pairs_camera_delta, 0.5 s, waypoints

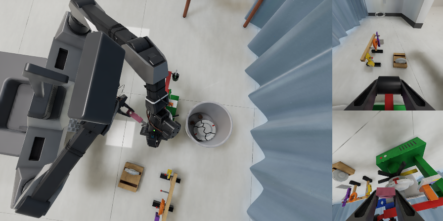R -178 12 858, 67 48 57, 59 -81 -1, 26. L -59 152 782, -14 74 66, -98 -21 3, 36. Camera 1080, 0 -16 -99

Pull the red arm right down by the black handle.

R: position x=+8 y=+56 z=-19 rotation rx=+7.2 ry=+4.4 rz=+10.2 grip=-26 | L: position x=+0 y=+2 z=+4 rotation rx=-0.6 ry=-0.1 rz=+0.1 grip=-36
